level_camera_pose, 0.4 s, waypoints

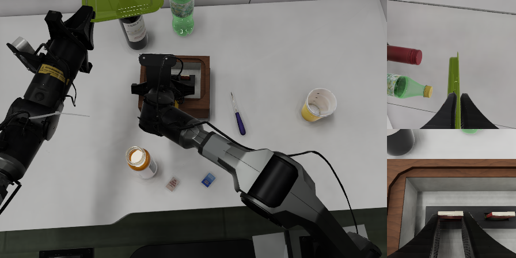R -69 781 338, 0 76 65, 100 1 -2, 19. L -195 538 360, 26 13 96, -8 -98 15, 3. Camera 862, 0 97 26, 100 0 0
R483695335500576565600501498019 L451634340526513596492402515003

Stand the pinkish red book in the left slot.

R483696335501576565600501498007 L451634340526513596492401515000
